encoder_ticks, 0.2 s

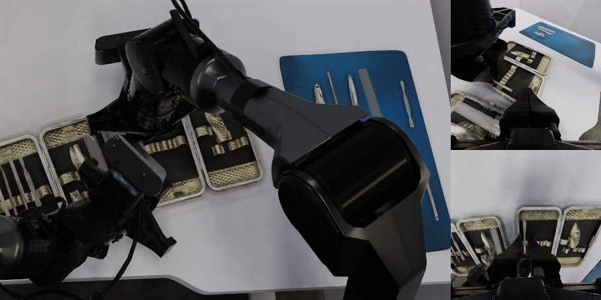R joints 28 117 -72 -2 49 17, 317 -111 26, 0 1 -100, 26 -97 -1, 11. L joints -66 125 -57 -24 -27 9, 243 -134 18, 46 -64 -62, -76 -65 11, 0. Camera 2 -13 851, 32 -23 -92, -6 -97 22
2371,3385,1233,2029,2609,2247,11,1302,3465,1396,1774,1736,2148,0

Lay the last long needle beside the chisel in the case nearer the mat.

2365,3365,1224,2030,2637,2241,11,1303,3468,1396,1765,1749,2151,0
